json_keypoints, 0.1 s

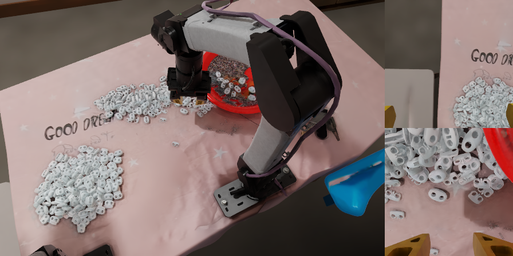R 256 -177 72, 0 1 -100, -49 -87 -1, 33. L 282 272 305, 49 0 -87, 0 -100 0, 94. Camera -120 0 699, 42 -21 -88, -44 -90 0
{"right": {"points": [256.7, -178.2, 191.8, 269.3, -153.8, 72.0, 243.4, -200.3, 71.6]}, "left": {"points": [222.6, 272.2, 409.6, 281.5, 214.4, 305.3, 281.6, 328.8, 304.8]}}

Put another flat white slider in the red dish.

{"right": {"points": [212.0, -126.7, 183.3, 227.8, -104.5, 63.3, 193.3, -146.3, 63.3]}, "left": {"points": [222.5, 272.2, 409.7, 281.4, 214.4, 305.4, 281.5, 328.8, 304.8]}}
